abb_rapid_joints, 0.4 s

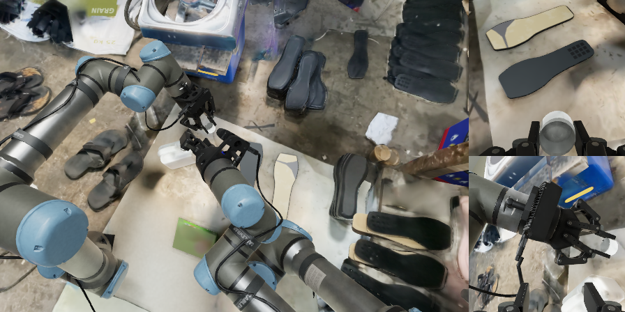R joints -36 -50 -136 -33 79 72, 375 -106 375, 62 48 -62, -14 -71 -69, 56. L joints -105 -112 -88 -86 60 112, 472 -104 194, -37 -44 -82, -82 57 7, 35. Camera 162 -265 1111, 23 7 -97, 11 -99 -4
T_ROB_R: MoveAbsJ [-36.0,-49.7,-136.3,-33.2,78.8,71.7], vmax, fine, tool0;
T_ROB_R: g_MoveTo 56.1;
T_ROB_L: MoveAbsJ [-105.2,-112.2,-87.5,-85.5,59.6,111.9], vmax, fine, tool0;
T_ROB_L: g_MoveTo 35.2;

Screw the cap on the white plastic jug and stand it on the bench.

T_ROB_R: MoveAbsJ [-23.2,-62.3,-143.6,-0.3,73.3,90.5], vmax, fine, tool0;
T_ROB_R: g_MoveTo 56.4;
T_ROB_L: MoveAbsJ [-90.5,-111.8,-83.7,-126.7,45.3,147.6], vmax, fine, tool0;
T_ROB_L: g_MoveTo 0.5;
